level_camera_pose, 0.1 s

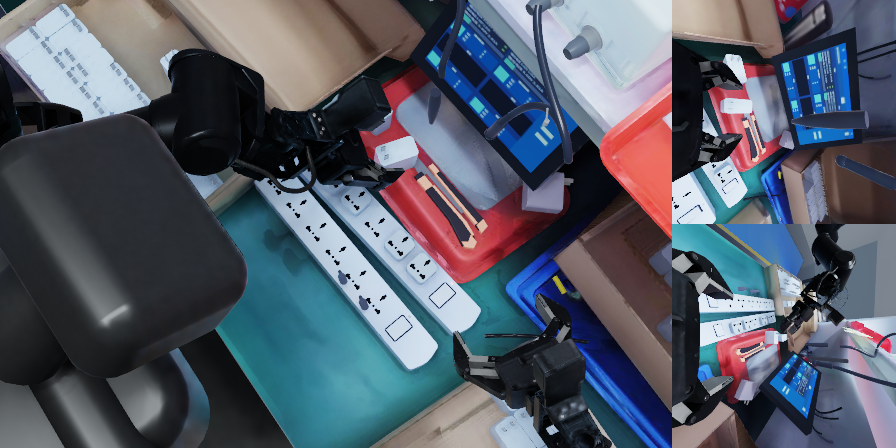R 193 1032 179, -38 38 85, 91 0 40, 107. L 66 1059 402, 69 68 24, 33 -1 -95, 70. Camera 1200, 0 96 27, 100 0 0
R548758295462538585591500540107 L516765351569568524533499405070

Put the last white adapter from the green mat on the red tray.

R548758295463538585592500540107 L513761349569568524533500406106
